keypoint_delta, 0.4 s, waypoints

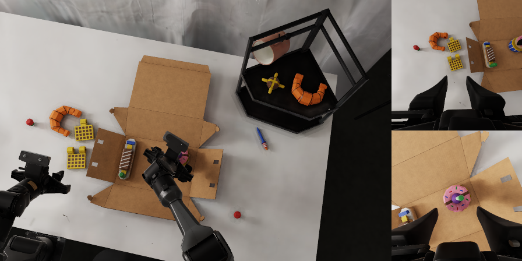R -73 1201 244, 13 94 33, 87 5 -50, 86. L -416 1110 193, 14 86 48, 96 0 -27, 43. Camera 1272, 0 96 28, 100 0 0

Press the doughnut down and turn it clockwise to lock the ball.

R520491489463490496498486566 L500500500496500502504500499
